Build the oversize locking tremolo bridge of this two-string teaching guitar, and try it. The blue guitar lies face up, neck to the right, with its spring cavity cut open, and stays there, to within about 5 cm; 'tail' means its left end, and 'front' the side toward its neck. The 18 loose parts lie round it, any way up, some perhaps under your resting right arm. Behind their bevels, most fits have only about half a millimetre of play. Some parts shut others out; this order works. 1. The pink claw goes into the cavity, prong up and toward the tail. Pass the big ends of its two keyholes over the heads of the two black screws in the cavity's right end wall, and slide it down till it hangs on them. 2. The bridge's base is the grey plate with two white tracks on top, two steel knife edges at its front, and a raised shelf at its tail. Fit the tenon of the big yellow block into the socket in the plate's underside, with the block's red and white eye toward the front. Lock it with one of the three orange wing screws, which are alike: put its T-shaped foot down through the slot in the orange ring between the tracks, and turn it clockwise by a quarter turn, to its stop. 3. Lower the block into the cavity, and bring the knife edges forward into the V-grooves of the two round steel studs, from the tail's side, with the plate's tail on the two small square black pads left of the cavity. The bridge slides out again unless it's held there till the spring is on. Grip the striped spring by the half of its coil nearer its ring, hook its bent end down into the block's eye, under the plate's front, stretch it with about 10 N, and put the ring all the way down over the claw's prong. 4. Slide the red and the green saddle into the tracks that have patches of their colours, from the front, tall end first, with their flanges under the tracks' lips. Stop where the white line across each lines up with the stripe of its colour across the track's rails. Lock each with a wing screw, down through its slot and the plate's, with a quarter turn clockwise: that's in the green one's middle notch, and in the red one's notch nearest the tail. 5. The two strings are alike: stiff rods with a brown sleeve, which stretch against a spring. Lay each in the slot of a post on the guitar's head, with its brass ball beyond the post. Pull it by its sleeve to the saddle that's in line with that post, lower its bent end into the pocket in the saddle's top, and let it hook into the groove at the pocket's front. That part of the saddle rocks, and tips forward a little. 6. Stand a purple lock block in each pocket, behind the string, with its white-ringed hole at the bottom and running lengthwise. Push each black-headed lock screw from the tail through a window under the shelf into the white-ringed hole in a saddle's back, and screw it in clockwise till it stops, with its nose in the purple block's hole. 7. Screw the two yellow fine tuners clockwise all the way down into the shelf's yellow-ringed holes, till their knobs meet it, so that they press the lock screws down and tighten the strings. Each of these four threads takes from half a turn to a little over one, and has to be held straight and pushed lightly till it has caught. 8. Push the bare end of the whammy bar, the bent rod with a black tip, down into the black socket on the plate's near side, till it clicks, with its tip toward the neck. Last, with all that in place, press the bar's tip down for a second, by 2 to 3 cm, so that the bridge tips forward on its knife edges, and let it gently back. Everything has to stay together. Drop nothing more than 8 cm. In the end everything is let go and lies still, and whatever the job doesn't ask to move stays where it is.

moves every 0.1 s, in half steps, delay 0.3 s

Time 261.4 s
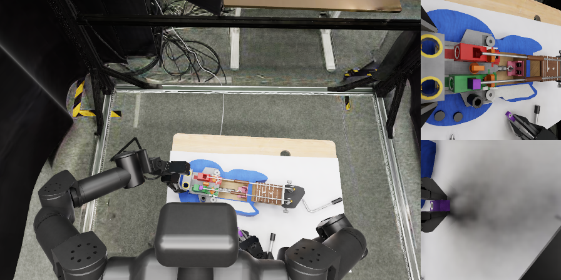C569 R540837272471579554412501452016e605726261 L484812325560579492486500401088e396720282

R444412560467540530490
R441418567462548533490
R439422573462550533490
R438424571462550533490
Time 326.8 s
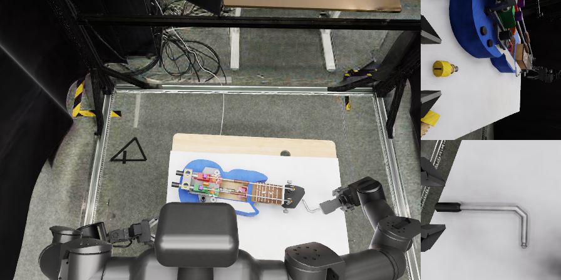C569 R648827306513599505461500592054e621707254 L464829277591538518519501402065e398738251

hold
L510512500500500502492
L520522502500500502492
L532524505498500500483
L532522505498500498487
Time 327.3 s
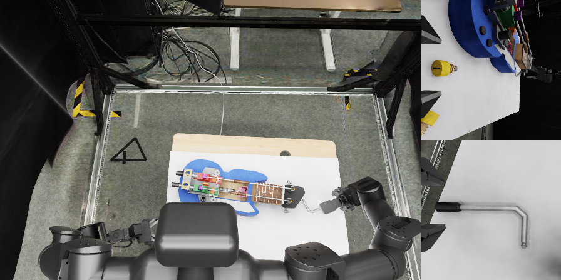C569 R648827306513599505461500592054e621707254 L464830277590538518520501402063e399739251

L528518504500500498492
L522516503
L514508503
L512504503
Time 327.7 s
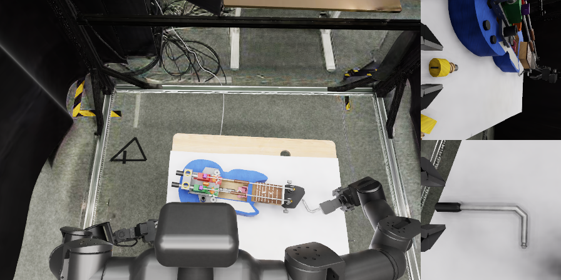C569 R648827306513599505461500592054e621707254 L469835278591538517519500402047e406743251

L513504505
L515506505
L518504504
L516504503e504502501
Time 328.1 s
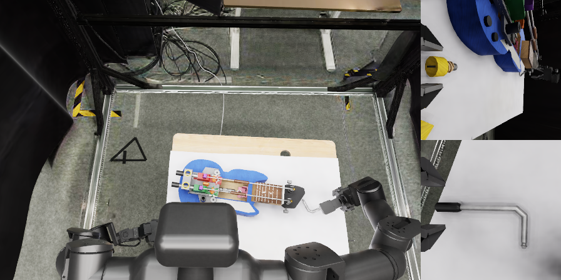C569 R648827306513599505461500592054e621707254 L472836278591539518519500402046e410745250

L514504503
L508502502500498500460e498498502
L504500499500500500460e491496502
L500500500500502500467
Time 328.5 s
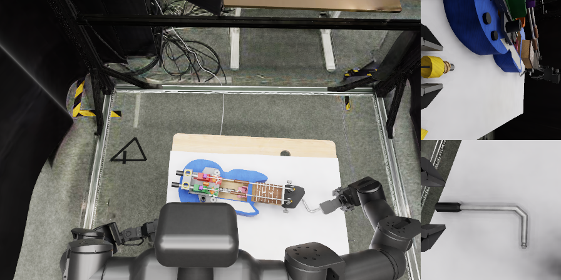C569 R648827306513599505461500592054e621707254 L474837279591538518519500402046e413746250

L499500504500500500471
L499500504500498500471e493496503
L499500504500498500471
hold
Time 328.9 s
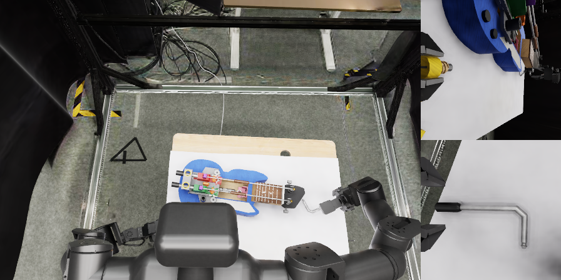C569 R648827306513599505461500592054e621707254 L475837279591538517519500402030e413746250

hold
hold
hold
L500478502
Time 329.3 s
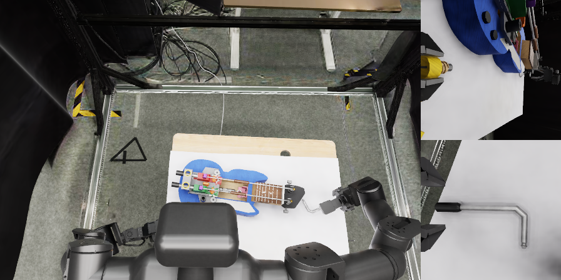C569 R648827306513599505461500592054e621707254 L475837279591538518520500402030e410744251

L500458502
L484428507494494499490
L475416513488486499490
L446424521471468502490
L424442529457452501490
L425450525451450502490
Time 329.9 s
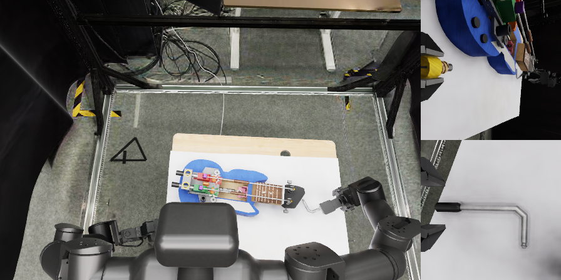C569 R648827306513599505461500592054e621707254 L472826279589540521525495403030e394734252

L439452526449452501490
L458448534451454500490
L468450542451454502490
L487450550450456506490
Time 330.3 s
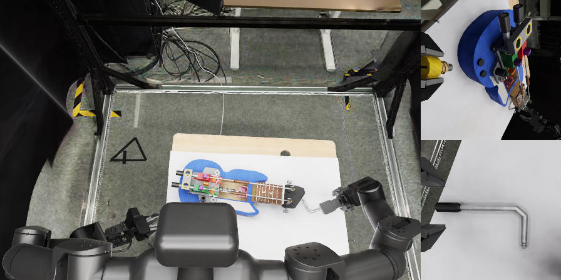C569 R648827306513599505461500592054e621707254 L457817286577553535558464427030e378717250

L500448555449460509490
L520448560452464512490
L531450564454468515490
L548454563453472517490
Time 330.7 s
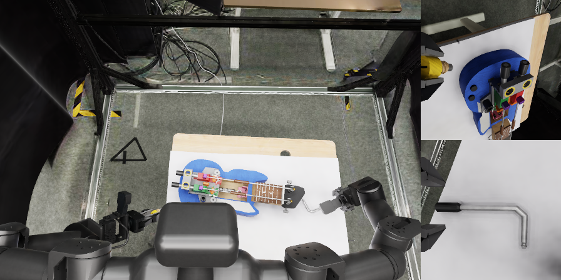C569 R648827306513599505461500592054e621707254 L452810293561572533579446471030e371705251

L557456567455476519490
L572458567455482521490e555562575
L578464568454484525490e577572588
L594468565449484526490
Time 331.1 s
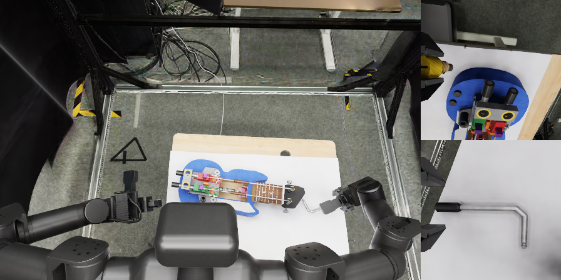C569 R648827306513599505461500592054e621707254 L458803302542590512589457512030e375706261

L601470565447488529490
L589472562460492522490
L570478548470496514490
L536502524484498507490
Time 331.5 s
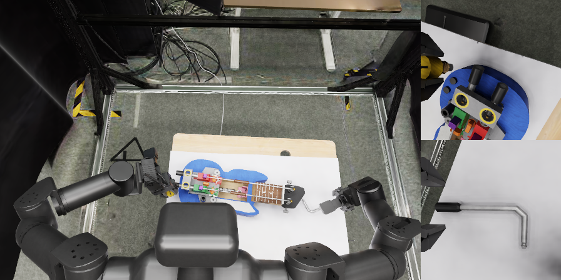C569 R648827306513599505461500592054e621707254 L470799310522596481593485533030e389716277

L516520512
L502518500
L502506498e503494507
L504502499e501492506
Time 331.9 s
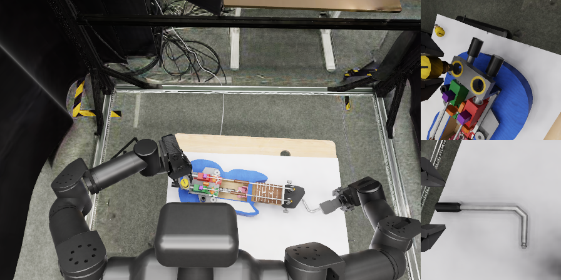C569 R648827306513599505461500592054e621707254 L481797318515592465593499538030e407721290

hold
hold
hold
hold
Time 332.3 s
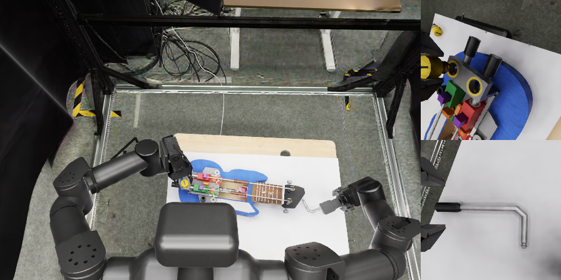C569 R648827306513599505461500592054e621707254 L481799318514592465593500537030e407720291

hold
L502498500503500503490
L502498498505498503490
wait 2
L497508497
L498514498
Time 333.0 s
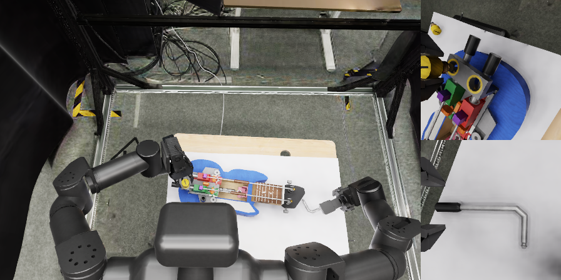C569 R648827306513599505461500592054e621707254 L482798318514593467592500538030e407720291

L498514498
L501514496e505494507
L501514496e505494507
L498508502
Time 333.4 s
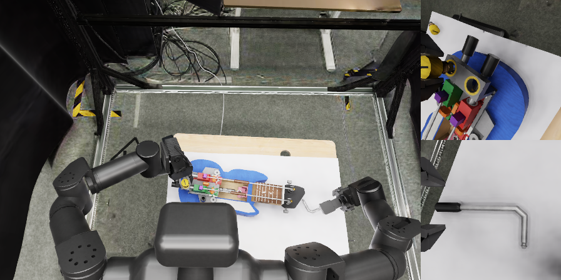C569 R648827306513599505461500592054e621707254 L482800318514593467592500539030e407720291

L502504502
L502504502
L502506500
L500506500
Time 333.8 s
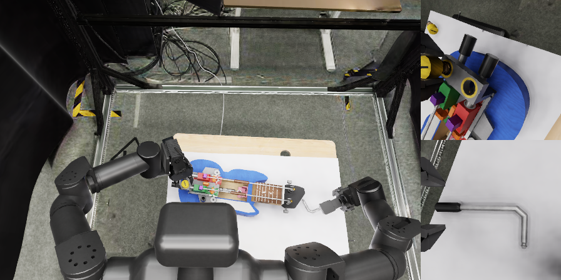C569 R648827306513599505461500592054e621707254 L482802318514593467592500539030e408720291

L500506500
L498504498
hold
hold
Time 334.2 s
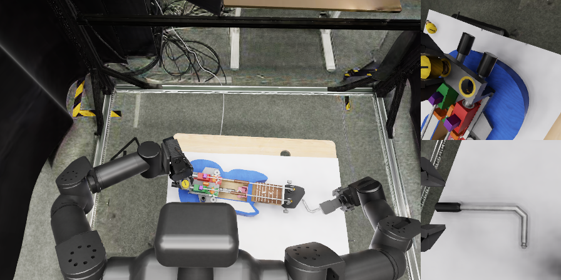C569 R648827306513599505461500592054e621707254 L482803318514593467592500538030e408720292

hold
L498504500500506500504
L498508500500510500500
L498506500500518500500
L498502500500526502500
L498502500500534502500
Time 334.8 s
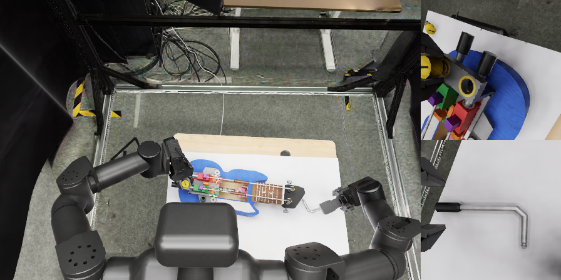C569 R648827306513599505461500592054e621707254 L482804318513593467594499535030e410720292

L498502500500540502500
L498502500500546502500
L498502500500552502500
L498502500500562502500e574474538
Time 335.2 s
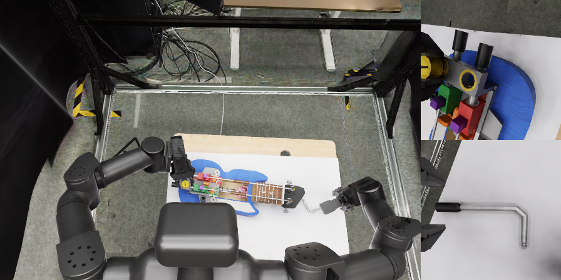C569 R648827306513599505461500592054e621707254 L482804318505593465599499512030e416719296

L498502500500568502500e586470537
L498500500502572502500
L498500500502572502500
L498500500500570502500
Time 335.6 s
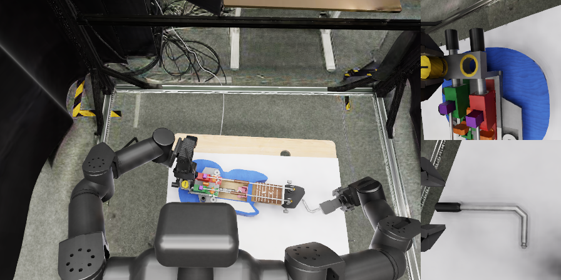C569 R648827306513599505461500592054e621707254 L481804318490593466595499469030e429715302

L498500500499570504500
L500500498499570504500
L500500498500570502500e537460516
L498500500502572502500
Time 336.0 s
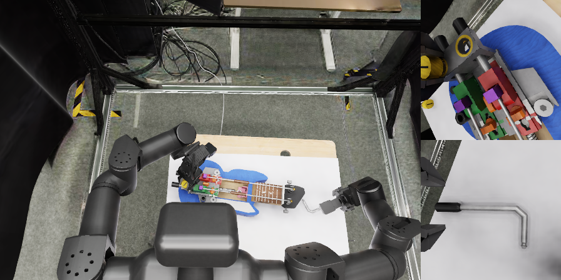C569 R648827306513599505461500592054e621707254 L481804318474593476567500426030e445711305

L498500500502574502500
L498500498500574502500
L498500498500572502500
L498502498500572500500
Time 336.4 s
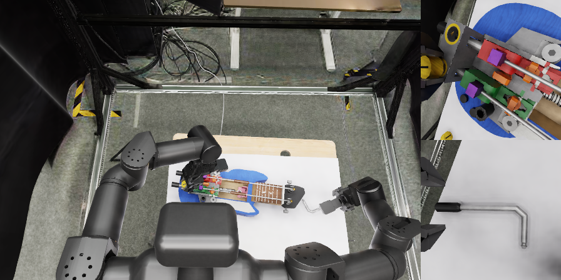C569 R648827306513599505461500592054e621707254 L481805318465593493521500402030e451706307

L497500497500572500500
L497500497500542500500
L495500495500512502500
L497500495
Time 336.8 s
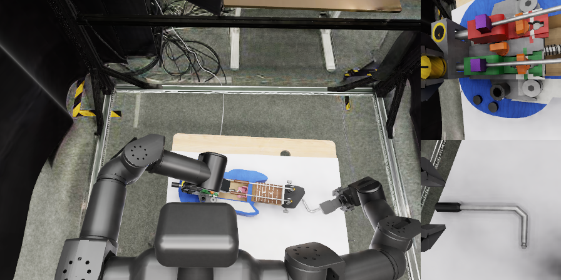C569 R648827306513599505461500592054e621707254 L481805319466593512469501405030e450701310

L497500495
L497500495
L497500495
L497500495
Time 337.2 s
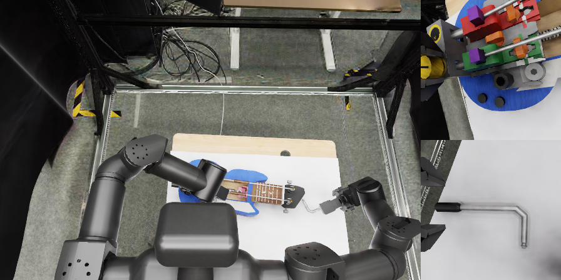C569 R648827306513599505461500592054e621707254 L481805319466593514464501407030e450698310

L497500495
L497500495498500500514
L497500495498500500510
L498500498500498500506
L501500504
L503500505
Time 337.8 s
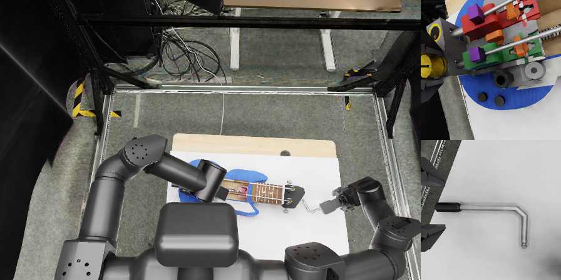C569 R648827306513599505461500592054e621707254 L480805318466593513464500407039e449699310

L503500505
L503498503493500484500
L505496503488502469500
L499488506487490456500
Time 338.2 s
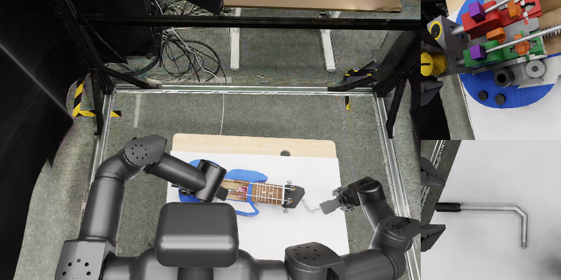C569 R648827306513599505461500592054e621707254 L480805318466593513465500406040e446698311

L498488508484478450500
L494490509493450468500
L492494510501428488500e442574463
L508500500499440494500e473578465
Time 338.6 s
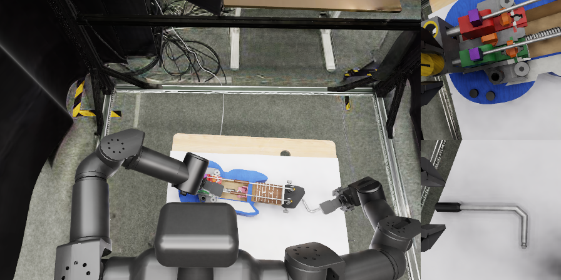C569 R648827306513599505461500592054e621707254 L482804317495600501470499405040e432697310

L506506493497454495500
L507504497498476498500
L504504501498492498500
L503502503
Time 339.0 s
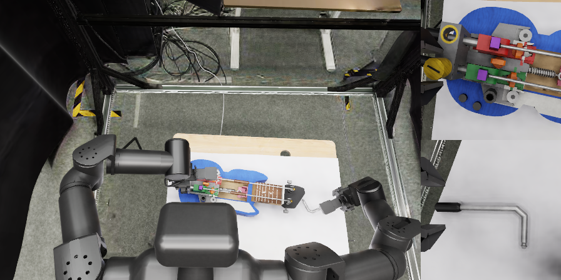C569 R648827306513599505461500592054e621707254 L481803318499600501512501401040e420705306

L503500505
L501500504
L501500506
L501500506
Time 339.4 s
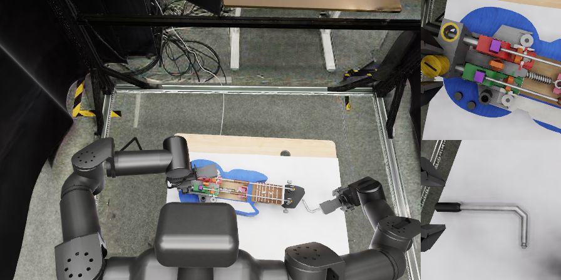C569 R648827306513599505461500592054e621707254 L481803318500600500516500401040e420708304

L501498504
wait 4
L501500504502500500495
L501500504502500500495
L502500502500520500490
L502502500500540500490e514442530
L499498504502568500490e521416537
L499496504502588502490
L498496502503592503495
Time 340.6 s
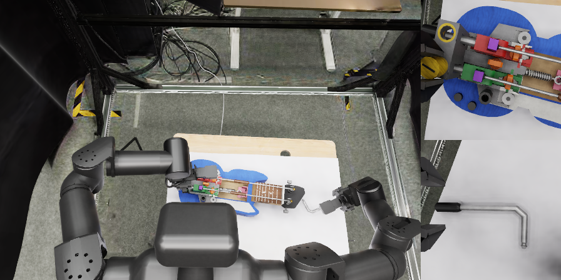C569 R648827306513599505461500592054e621707254 L481804318501600500503500400032e421703306

L498496502502592500495
L498498502502592500495
L493498503502592502505e517460508
L493498503501592504500e511474504
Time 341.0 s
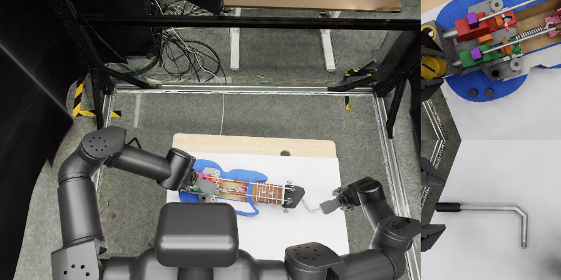C569 R648827306513599505461500592054e621707254 L482804318501600500441501419030e425688312

L493500503500588502500
L495500503500588502500
L495498503502590502500
L497498503502590502500e516500501
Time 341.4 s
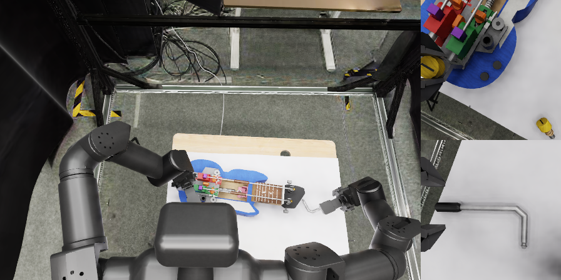C569 R648827306513599505461500592054e621707254 L482804318501600500403501475030e430681313

L497500503500590502500e508512500
L497502503500586500500
L500500502502588502500
L500498502502588502500e529500500
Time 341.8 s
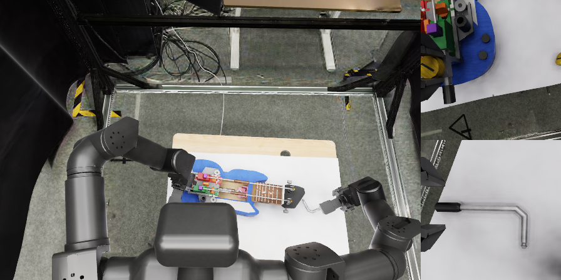C569 R648827306513599505461500592054e621707254 L481804318501600500409501542030e436677314

L500498502500590502500e515508499
L500500500498586502500
L500500500500588502500
L500500500502590502500e510494500
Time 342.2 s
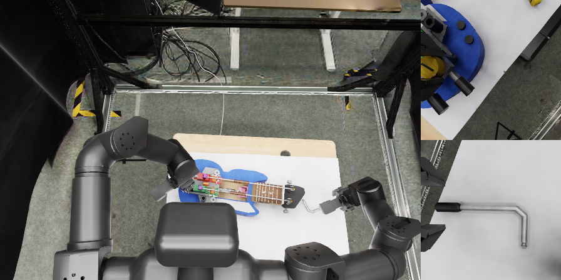C569 R648827306513599505461500592054e621707254 L481805319501600500456500590030e442677314

L500500500502590502500e498498500
L500500500500500500500
L500500500500500500500
L502502500498524500500
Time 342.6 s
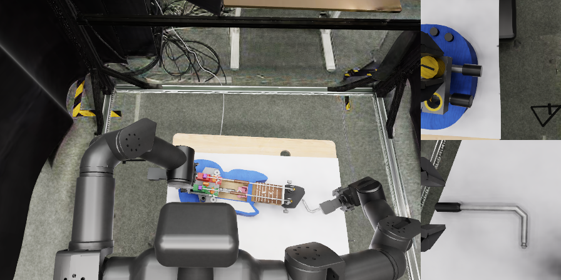C569 R648827306513599505461500592054e621707254 L481805319500600500514500599031e445676314

L498500500502512500500
hold
hold
hold
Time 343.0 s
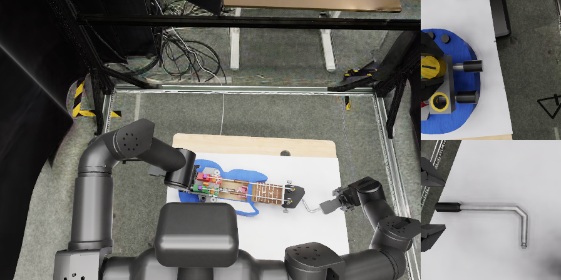C569 R648827306513599505461500592054e621707254 L482805319500600500522500598031e443677314

L498498500500500502514
L498498500500500502509
L500500502500500500505
hold
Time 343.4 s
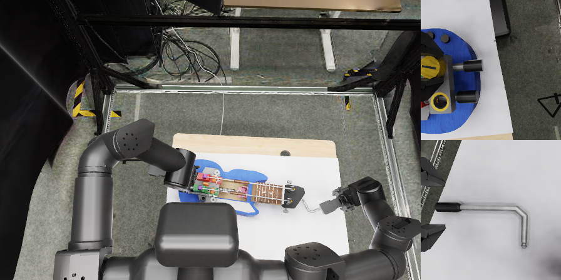C569 R648827306513599505461500592054e621707254 L481805319500600500522500598034e443677314

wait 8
L500480500
L500460500
L494450499496480501500
L485450495491462502500e437502499
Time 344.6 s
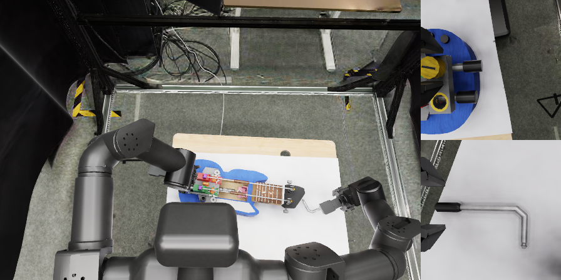C569 R648827306513599505461500592054e621707254 L481804318500600500522500598040e442676314

L477466493489444502500e423530498
L478486479484428501500
L474494480484428507500
L471492484486428509500
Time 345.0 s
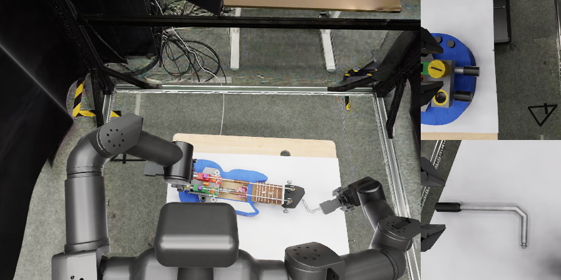C569 R648827306513599505461500592054e621707254 L478794317498600495496505600040e435674314

L471494482485428511500e453532490
L469496483487430514500e452530488
L474498478486430516500
L472500480486430517500
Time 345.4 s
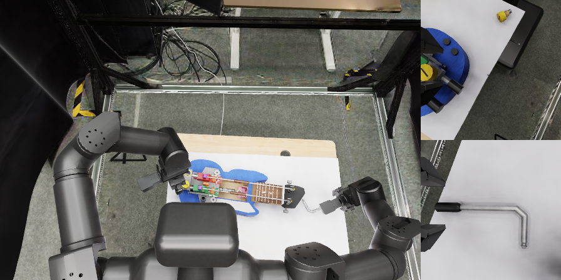C569 R648827306513599505461500592054e621707254 L471792313498598483444513582040e424679312

L470502479487430522500
L468502477487430524500
L471504471489432524500
L473504472490434527500
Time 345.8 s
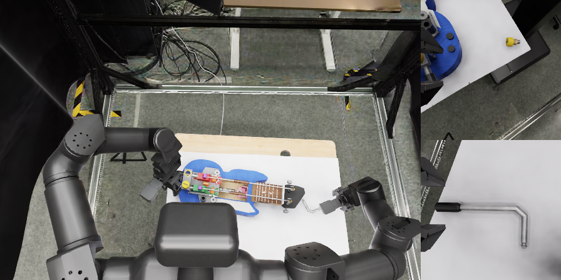C569 R648827306513599505461500592054e621707254 L467791309498596472409509540040e416682310

L478502469490434528500
L480502471489434530500e458514479
L482504468491436531500e463516480
L490508461491436531500
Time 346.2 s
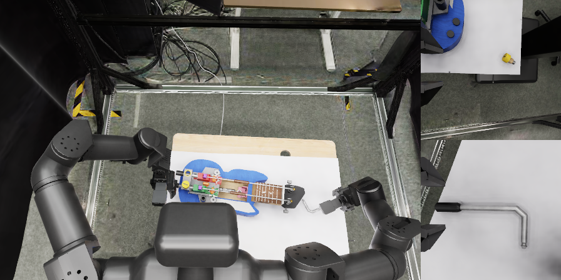C569 R648827306513599505461500592054e621707254 L462792304496593463401491489040e408683307

L492508459493438533526
L494510462495438534526
L499514459497438534517
L499518457496438536500
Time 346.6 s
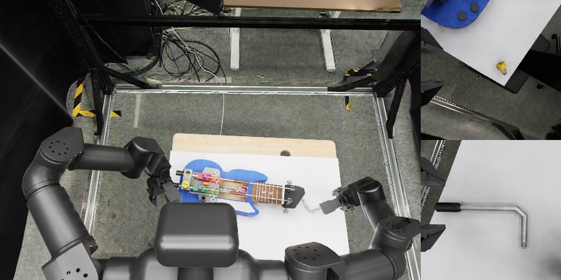C569 R648827306513599505461500592054e621707254 L458794298493589456423467445048e403685304

L506520454498442538500
L510522453500442539500
L519526451500444537500e528592485
L521530451502444537500e528612473
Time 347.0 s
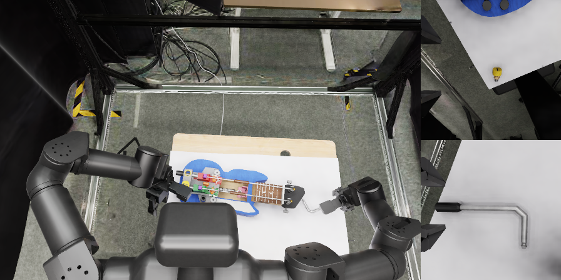C569 R648827306513599505461500592054e621707254 L456797291490587452470451418065e405692303

L526532444501448533500
L528532447502452531500
L532534447500456527500
L526536463507454532500e541526501
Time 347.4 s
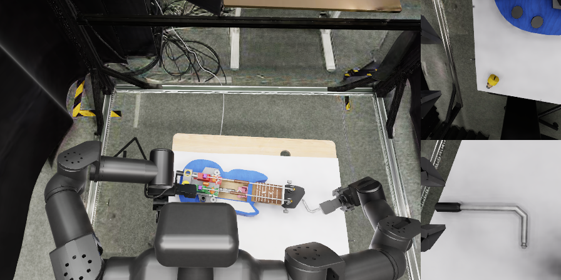C569 R648827306513599505461500592054e621707254 L457802284485586452520455413065e411707301

L532542458512446539500e538516504
L530552453515442546500e530514502
L534568448523434556500
L535578440526432559500
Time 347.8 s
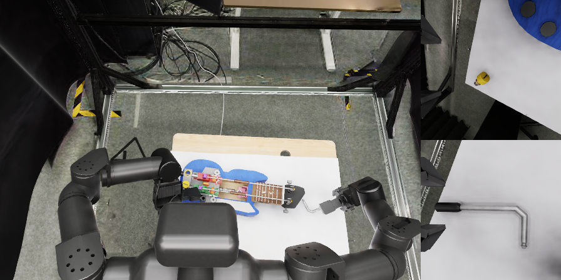C569 R648827306513599505461500592054e621707254 L463808275486585449547461421065e417717298

L526566436517452543500
L527544440509474522500
L521520470506488510500
L510504480
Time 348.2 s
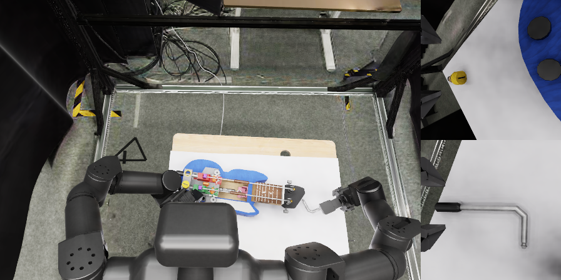C569 R648827306513599505461500592054e621707254 L470822266476587456584495446065e421722296

L504500493
L503500497
L503500497
L503500497
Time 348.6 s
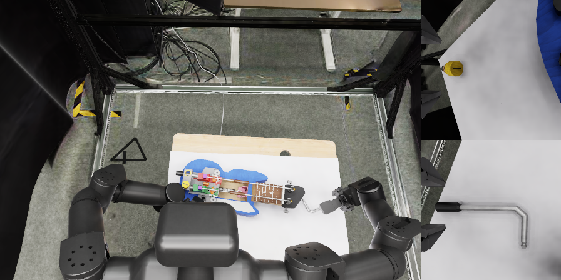C569 R648827306513599505461500592054e621707254 L473824263475587457587500450065e422726293

L503500497
L503500497
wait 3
L499514494498500500492
L496528491498498500492
L489538485500500502483
L489536485500500502487
L493530484498500500492
L492526490
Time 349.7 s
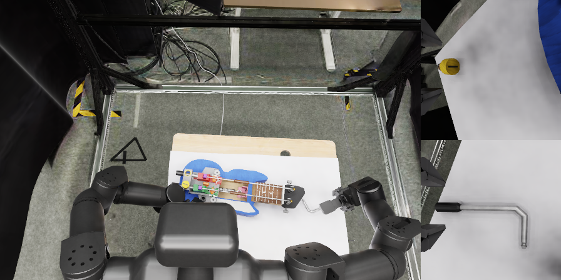C569 R648827306513599505461500592054e621707254 L472829262475587457587500451054e424728292

L493516492
L495512493
L495512493e499512485
L493512492e497514483
